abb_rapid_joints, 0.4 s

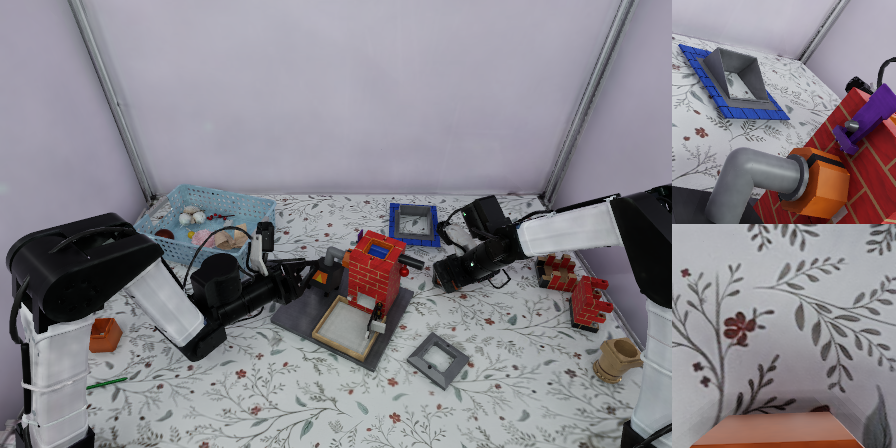R joints 21 113 65 -13 -2 -3, 416 -230 28, 45 21 -87, 42 -91 0, 84. L joints -38 115 35 76 12 -32, 351 85 127, 65 -76 -6, -63 -57 53, 49. Camera -184 17 678, 77 1 -64, 1 -100 -1
T_ROB_R: MoveAbsJ [21.0,112.6,64.9,-13.0,-2.4,-3.4], vmax, fine, tool0;
T_ROB_R: g_MoveTo 84.4;
T_ROB_L: MoveAbsJ [-37.8,115.5,35.0,76.3,11.9,-31.8], vmax, fine, tool0;
T_ROB_L: g_MoveTo 49.1;

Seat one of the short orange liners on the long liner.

T_ROB_R: MoveAbsJ [21.0,112.6,64.9,-13.0,-2.5,-3.5], vmax, fine, tool0;
T_ROB_R: g_MoveTo 35.2;
T_ROB_L: g_MoveTo 49.5;
